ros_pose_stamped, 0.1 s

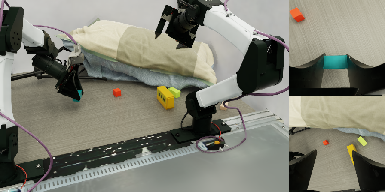R 233 -279 256, 87 -4 -49, -30 -84 -46, 87. L 296 46 69, -30 -76 -57, -94 35 3, 50. Camera -699 160 580, 83 -31 -47, -35 -94 0
right_pose: {position: {x: 0.2329, y: -0.2788, z: 0.2562}, orientation: {x: -0.824, y: 0.255, z: -0.490, w: 0.125}}
right_gripper: {position: 0.0872}
left_pose: {position: {x: 0.2957, y: 0.0462, z: 0.0693}, orientation: {x: 0.511, y: -0.724, z: 0.253, w: 0.388}}
left_gripper: {position: 0.0500}

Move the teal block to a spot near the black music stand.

right_pose: {position: {x: 0.2329, y: -0.2788, z: 0.2564}, orientation: {x: -0.824, y: 0.255, z: -0.491, w: 0.125}}
left_pose: {position: {x: 0.3041, y: 0.0793, z: 0.0552}, orientation: {x: 0.472, y: -0.731, z: 0.274, w: 0.410}}
left_gripper: {position: 0.0380}
